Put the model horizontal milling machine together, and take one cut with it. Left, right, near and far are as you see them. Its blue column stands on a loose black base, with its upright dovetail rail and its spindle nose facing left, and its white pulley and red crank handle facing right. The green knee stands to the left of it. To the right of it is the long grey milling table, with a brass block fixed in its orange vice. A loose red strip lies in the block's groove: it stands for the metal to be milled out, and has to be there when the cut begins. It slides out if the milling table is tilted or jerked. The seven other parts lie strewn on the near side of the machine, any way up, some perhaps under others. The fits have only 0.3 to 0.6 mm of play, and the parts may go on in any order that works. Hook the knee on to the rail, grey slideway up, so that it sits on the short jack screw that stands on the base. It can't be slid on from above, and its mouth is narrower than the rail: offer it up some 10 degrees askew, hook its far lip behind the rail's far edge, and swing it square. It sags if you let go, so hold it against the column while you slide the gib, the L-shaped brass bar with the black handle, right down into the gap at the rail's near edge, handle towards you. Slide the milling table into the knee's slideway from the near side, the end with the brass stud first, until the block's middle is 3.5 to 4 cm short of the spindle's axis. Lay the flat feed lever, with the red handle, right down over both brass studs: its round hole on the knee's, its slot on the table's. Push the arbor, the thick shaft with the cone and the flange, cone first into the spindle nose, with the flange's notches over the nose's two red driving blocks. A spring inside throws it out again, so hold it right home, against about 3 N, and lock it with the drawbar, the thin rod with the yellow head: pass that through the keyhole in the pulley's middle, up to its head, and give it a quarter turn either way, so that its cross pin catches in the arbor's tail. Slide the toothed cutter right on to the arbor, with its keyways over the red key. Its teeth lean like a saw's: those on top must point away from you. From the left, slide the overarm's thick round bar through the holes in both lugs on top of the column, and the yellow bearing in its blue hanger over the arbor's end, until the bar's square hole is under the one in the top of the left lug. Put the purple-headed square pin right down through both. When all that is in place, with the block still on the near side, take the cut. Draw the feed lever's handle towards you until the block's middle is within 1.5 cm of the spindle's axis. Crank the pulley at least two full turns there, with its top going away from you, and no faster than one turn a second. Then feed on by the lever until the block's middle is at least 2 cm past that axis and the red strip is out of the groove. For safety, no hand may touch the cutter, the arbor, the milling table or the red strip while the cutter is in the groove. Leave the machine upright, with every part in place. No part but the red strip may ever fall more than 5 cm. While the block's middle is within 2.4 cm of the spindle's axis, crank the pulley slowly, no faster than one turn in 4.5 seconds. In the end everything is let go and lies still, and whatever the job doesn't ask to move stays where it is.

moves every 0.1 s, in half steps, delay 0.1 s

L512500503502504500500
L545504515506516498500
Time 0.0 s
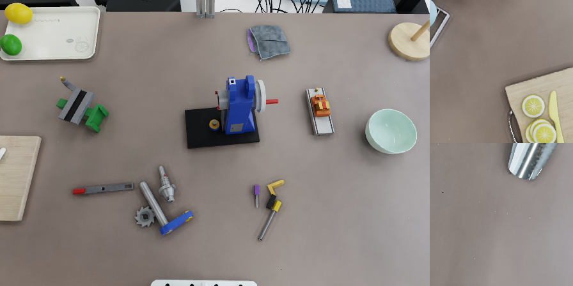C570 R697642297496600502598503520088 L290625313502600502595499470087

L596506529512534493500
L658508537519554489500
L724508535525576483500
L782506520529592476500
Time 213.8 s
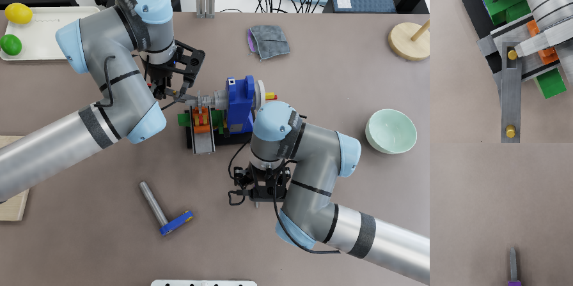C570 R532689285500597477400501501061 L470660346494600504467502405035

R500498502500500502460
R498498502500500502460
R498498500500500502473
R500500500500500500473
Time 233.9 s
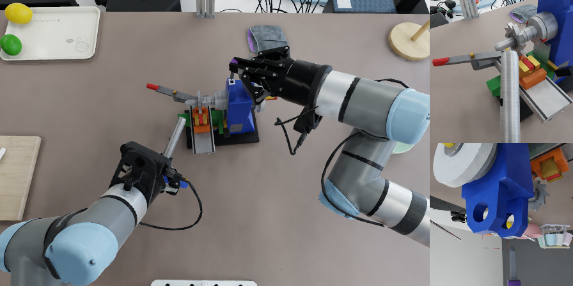C570 R510612333420534550447499415013 L475651296522573565590511457020

L503478516513512509490
L503486510506506506490
L502492506
L502494502
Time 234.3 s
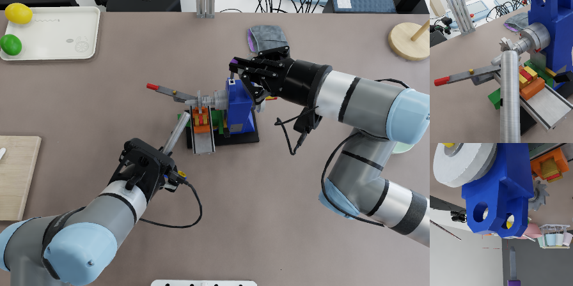C570 R510612333420534550447499415013 L475648298522570568586518452020

L502496502
hold
hold
L502498502502502500490
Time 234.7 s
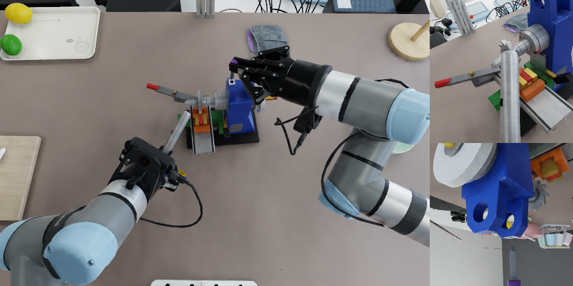C570 R510612333420534550447499415013 L475648299522570568586519452020

L502498508504504504490
L507496516509510510490
L509494526515516515490
L512492537521522523490
L517488547528526528490
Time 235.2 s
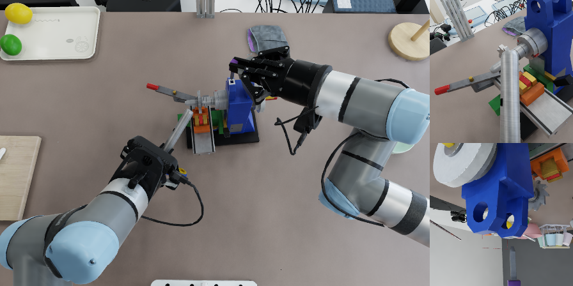C570 R510612333420534550447499415013 L476647300523568570583523450020

L519484557532530534490
L520480563536534540490
L520476569541536546490
L518474573543536552490
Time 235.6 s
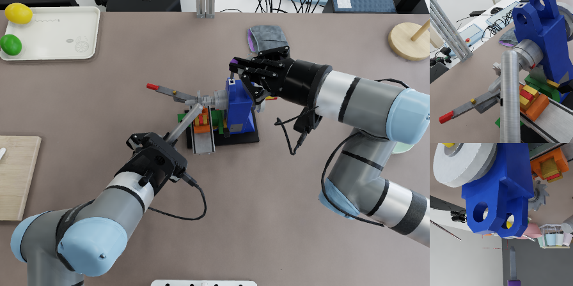C570 R510612333420534550447499415013 L478645307523562575572541444020

L518470575545534556490
L516468575545532560490
L514466575546530562490
L512466571544528562490
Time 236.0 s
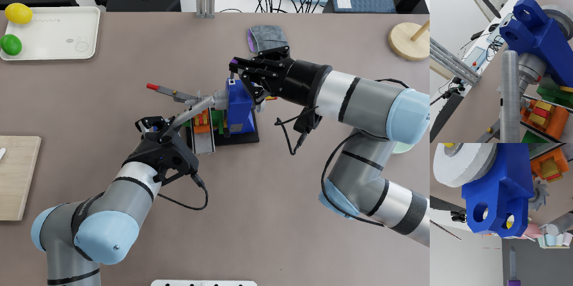C570 R510612333420534550447499415013 L480641316522552582552565445020

L508464570542524562490
L506466564539522558490
L503468558535518554490
L503470550533514550490
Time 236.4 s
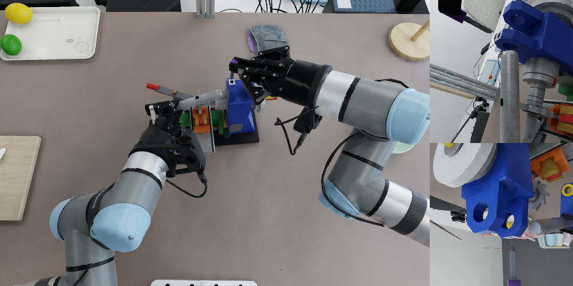C570 R510612333420534550447499415013 L482637324519542589527584454020

L500474542526512543490
L500480534522508535490
L499486524515506525490
L499492516511504517490
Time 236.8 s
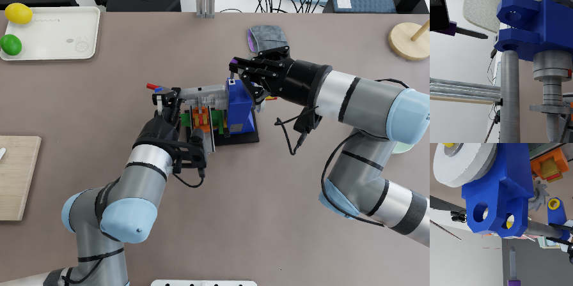C570 R510612333420534550447499415013 L482633329517535592509593464020

L499498510507502510490
L498500504
hold
hold
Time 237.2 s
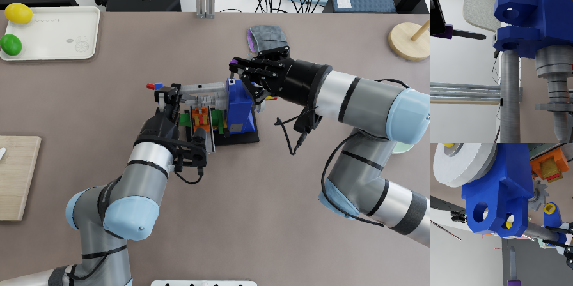C570 R510612333420534550447499415013 L482632331516532593503594467020

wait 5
L504502500
L510502499500498500490
L514502499
L514500499
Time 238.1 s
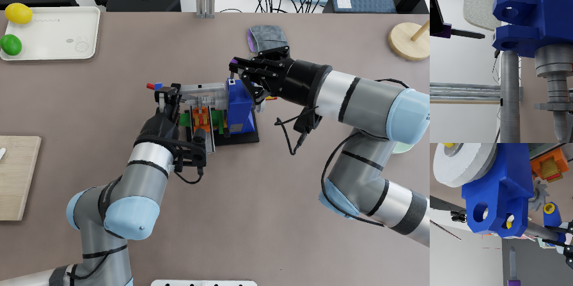C570 R510612333420534550447499415013 L482632331516532593503594467020

L512500499
L508500498
L504500498
hold
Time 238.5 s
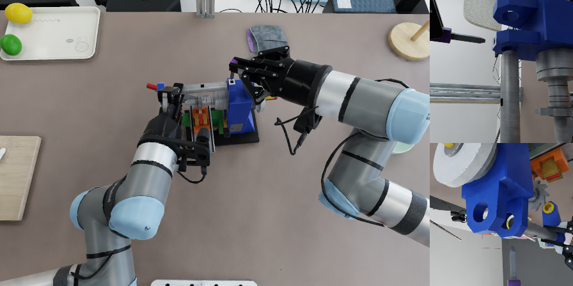C570 R510612333420534550447499415013 L483632331515532594503595467020

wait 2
L504500500
L506500500
L506500500
L506502502
L506502502
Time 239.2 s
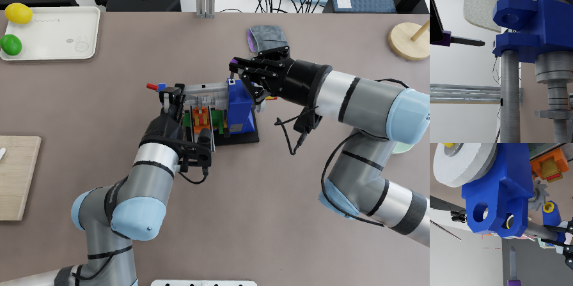C570 R510612333420534550447499415013 L484632331515532594503594467020

L508502502
L506502502
hold
hold
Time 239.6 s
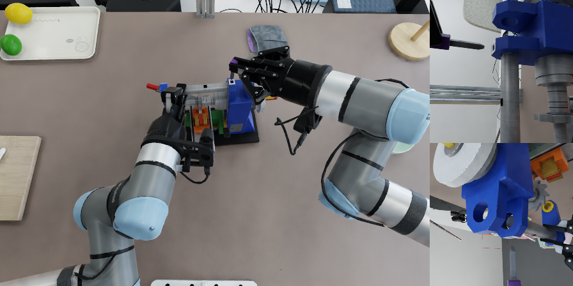C570 R510612333420534550447499415013 L485632331515532594503594467020

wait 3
L504500500
L510500501
L516500501
L518500501
L520500501
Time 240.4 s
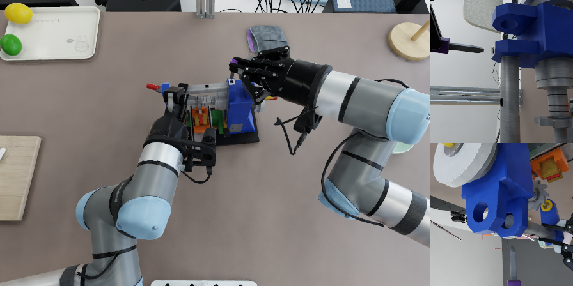C570 R510612333420534550447499416013 L486633331515532594503595467020

L518500501
L518500501
L516500501
L514500501
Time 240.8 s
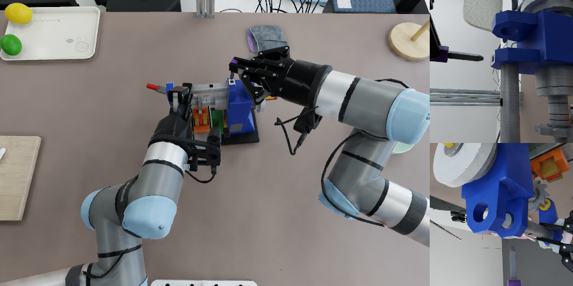C570 R510612333420534550447499416013 L488633332515532594503595467020

L514500501
L512500501
L510500501
L508500500
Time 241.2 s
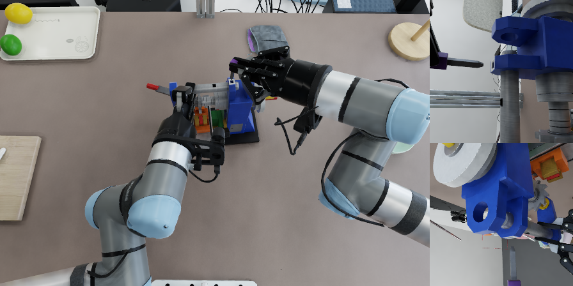C570 R510612333420534550447499416013 L490633332515532594503594467020

L508500500
L508500500
L508500500
L508500500
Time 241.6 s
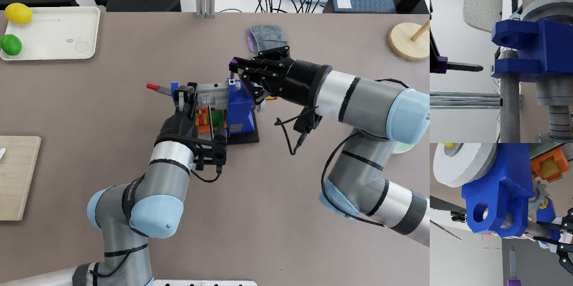C570 R510612333420534550447499416013 L491633332515532594503594467020

L508500500
L510500499
L510500501
L510500501
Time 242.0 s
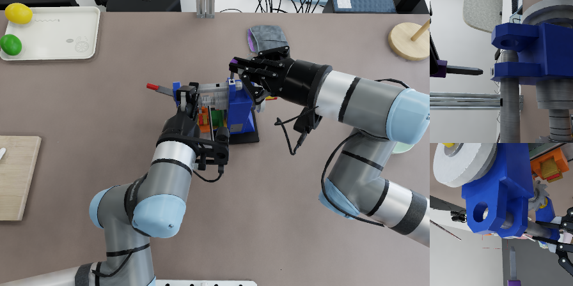C570 R510612333420534550447499416013 L492633332515532594503595467020

L508500502
L506500500
hold
hold
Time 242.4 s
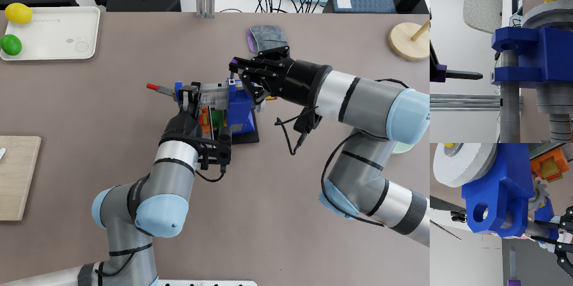C570 R510612333420534550447499416013 L493633332515532594503595467020

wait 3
L502500500
L506500500
L508500500
L508500500
L508500502
L508500502
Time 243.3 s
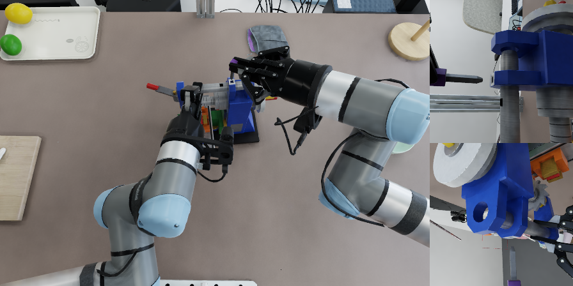C570 R510612333420534550447499416013 L494632332515532594503594467020

L508500502
L508500502
L506500502
L506500502
